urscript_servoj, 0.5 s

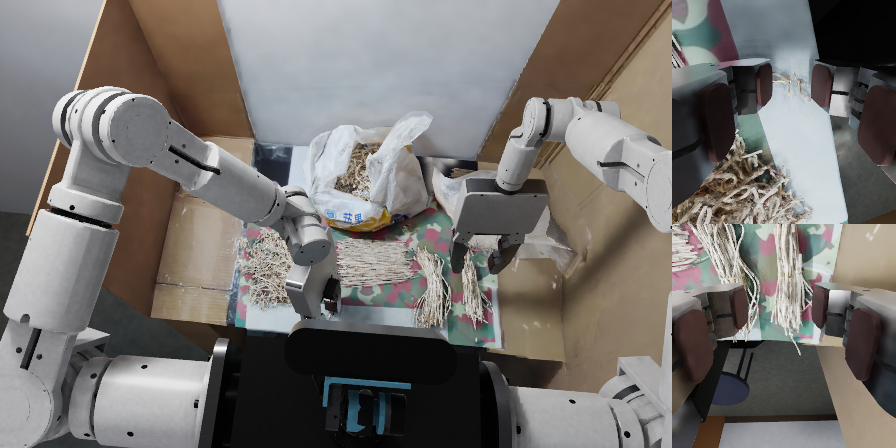R joints 39 99 87 83 8 60 -3, 359 -271 132, -23 -4 -97, 1 -100 4, 70. L joints 162 -103 -127 -97 -142 27 41, 237 50 19, -23 -18 -96, -94 29 17, 46. Camera -27 34 1266, 38 1 -93, 8 -100 2
servoj([0.6733, 1.7282, 1.5169, 1.4474, 0.1330, 1.0388, -0.0531]) # right
rq_move(78) # right
servoj([2.8297, -1.7978, -2.2241, -1.6893, -2.4808, 0.4733, 0.7211]) # left
rq_move(139) # left

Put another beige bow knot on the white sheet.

rq_move(79) # right
rq_move(123) # left
